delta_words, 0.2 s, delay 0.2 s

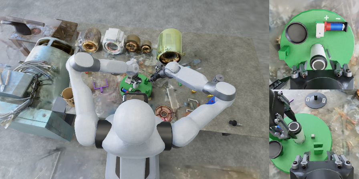R 137 1152 702, -42 87 27, 55 0 84, 47. L 26 1164 683, 11 97 22, -89 0 46, 64. Camera 1291, 1 89 46, 100 -1 0

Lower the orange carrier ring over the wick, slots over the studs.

R right 0 tipaway 0 open 1 L left 5 up 36 near 9 tipaway 0 open 1
